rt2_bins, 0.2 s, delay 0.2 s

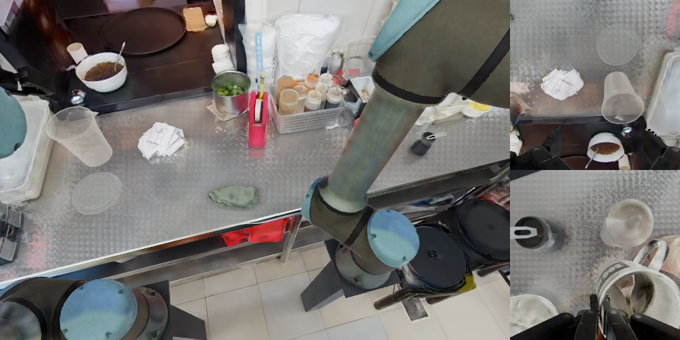R 431 -641 121, 0 0 -100, 32 95 0, 6. L 376 367 431, 49 -1 -87, 2 100 -1, 88. Camera -123 32 808, 52 -13 -84, -24 -97 0

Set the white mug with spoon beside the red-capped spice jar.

0 128 128 118 128 128 127 254 128 128 128 128 128 128 0
